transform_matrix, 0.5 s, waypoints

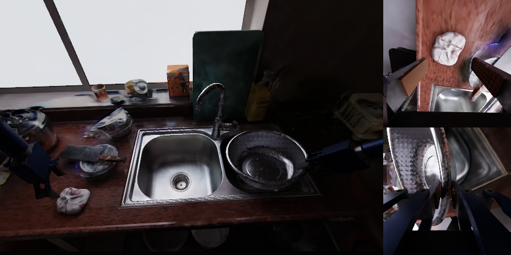R 398 -403 109, 29 41 -86, -52 -69 -50, 16. L 330 446 117, 5 0 -100, 96 28 5, 74. Base. Camera 17 -2 674, 73 0 -68, 0 -100 -1
right matrix: 0.805 -0.516 0.293 0.398 -0.594 -0.694 0.408 -0.403 -0.007 -0.502 -0.865 0.109; gripper: 0.016
left matrix: -0.275 0.960 0.053 0.330 0.961 0.275 0.001 0.446 -0.014 0.051 -0.999 0.117; gripper: 0.074
base: 0.000 0.000 0.000

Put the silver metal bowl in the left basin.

right matrix: 0.824 -0.467 0.321 0.382 -0.567 -0.675 0.472 -0.204 -0.004 -0.571 -0.821 0.118; gripper: 0.000
left matrix: -0.275 0.960 0.053 0.329 0.961 0.275 0.001 0.446 -0.014 0.051 -0.999 0.117; gripper: 0.075
